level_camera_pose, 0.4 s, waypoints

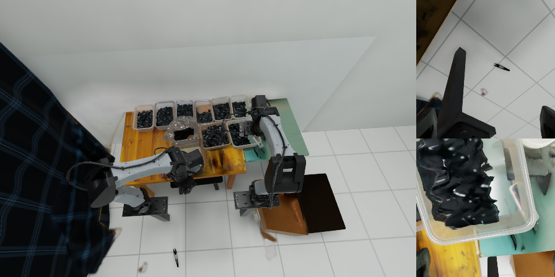R 197 805 476, 0 97 25, 100 0 -2, 97. L -137 867 239, -2 99 -15, 72 -9 -69, 81. Camera 1428, -2 87 49, 100 2 0
R549701369500597525600500498097 L466717310498599485572491431081

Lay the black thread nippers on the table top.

R553699367501597526600500497098 L472744290493594467542472413068
